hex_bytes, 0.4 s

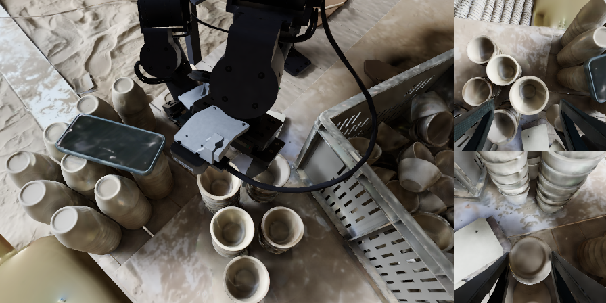R -39 502 294, 40 71 -58, -82 0 -57, 53. L -5 373 169, -25 89 -38, -84 0 54, 83. Camera 574, 0 89 45, 100 0 0

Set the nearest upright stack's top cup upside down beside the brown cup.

7DF80282380E8108047FF7FE800801800802800251
